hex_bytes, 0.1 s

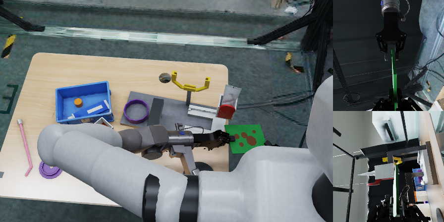R 314 1011 443, -69 -18 70, -29 96 -4, 21. L 202 981 453, 95 29 15, -28 96 -5, 5. Camera 1115, 0 87 49, 100 0 0

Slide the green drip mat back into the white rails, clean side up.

85F7F87B38087FB80CAF9800800800800800800FFF
